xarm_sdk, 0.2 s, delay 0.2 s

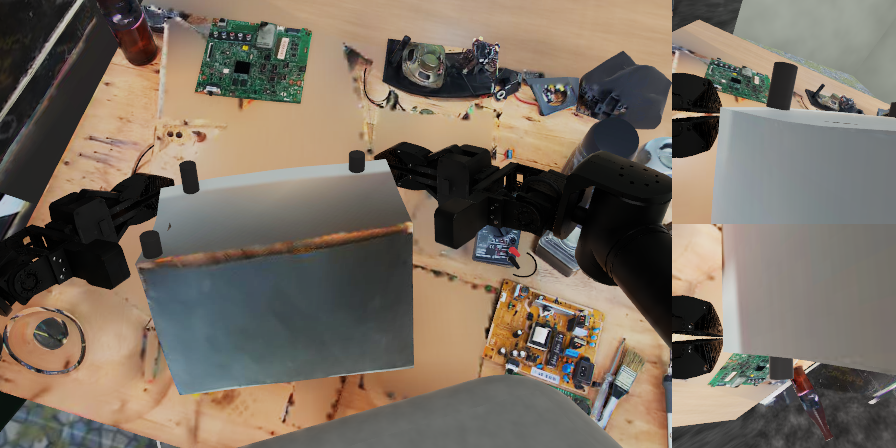R 572 -69 120, 49 72 -49, 66 6 75, 0. L 540 237 123, 64 -59 -49, -67 -12 -74, 0. Camera 147 9 975, 36 -1 -93, -3 -100 0
right.set_servo_cartesian([571.7, -69.4, 119.6, 122.9, -26.4, 129.7])
right.set_gripper_position(0)
left.set_servo_cartesian([540.0, 237.0, 123.1, -123.4, -27.9, -115.5])
left.set_gripper_position(0)

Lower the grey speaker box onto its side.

right.set_servo_cartesian([572.6, -72.8, 118.6, 122.9, -26.3, 129.4])
left.set_servo_cartesian([538.7, 233.1, 123.1, -123.2, -28.1, -115.9])
